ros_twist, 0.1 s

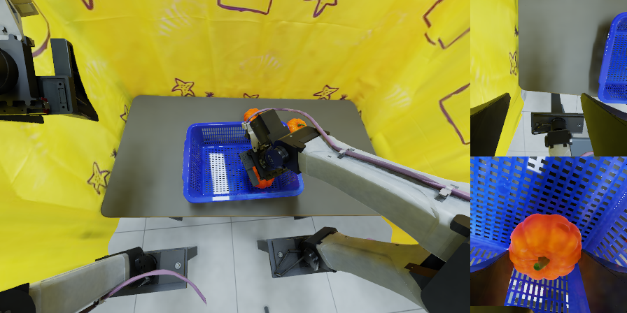R 229 -122 43, 25 11 -96, 34 -94 -2, 76. L 276 275 317, 50 2 -86, 1 -100 -1, 87. Camera 59 7 564, 42 -8 -90, -9 -100 5

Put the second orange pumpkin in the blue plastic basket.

right_twist: {linear: {x: 0.003, y: -0.002, z: 0.004}, angular: {x: 0.01, y: 0.01, z: -0.05}}
right_gripper: {position: 0.087}
left_twist: {linear: {x: 0.000, y: 0.000, z: 0.000}, angular: {x: 0.00, y: 0.00, z: 0.00}}
left_gripper: {position: 0.087}
